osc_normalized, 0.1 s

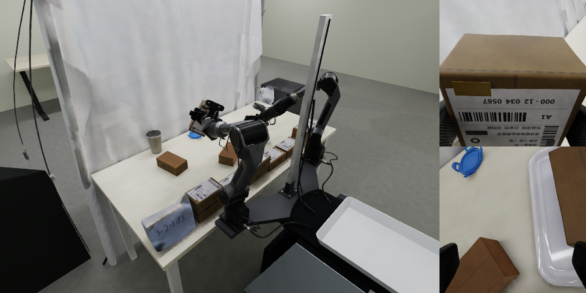R 335 -181 143, 68 22 -70, -22 -85 -48, 99. L 342 132 318, 81 -55 -22, -58 -66 -48, 84. Camera -414 759 815, 60 -57 -56, -69 -73 0

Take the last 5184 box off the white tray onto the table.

[-0.030, -0.078, -0.057, -0.167, 0.008, 0.020, -1.00, -0.026, 0.090, -0.045, -0.162, 0.135, 0.171, -0.38]
